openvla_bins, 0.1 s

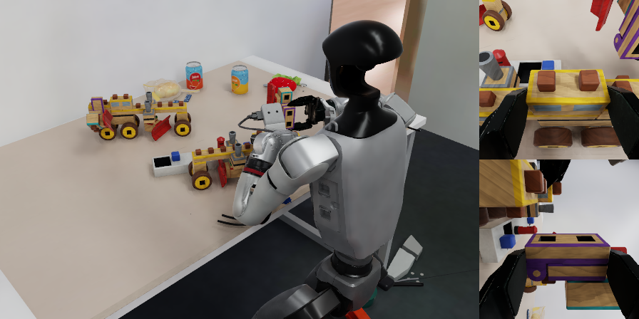R 137 -117 1330, -91 21 -35, 1 -85 -53, 63. L 68 -57 1270, -21 -11 97, 97 -14 19, 63. Camera 754, -1 -84 -54

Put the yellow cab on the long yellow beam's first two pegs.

126 132 129 128 128 128 152 128 127 128 129 128 128 152
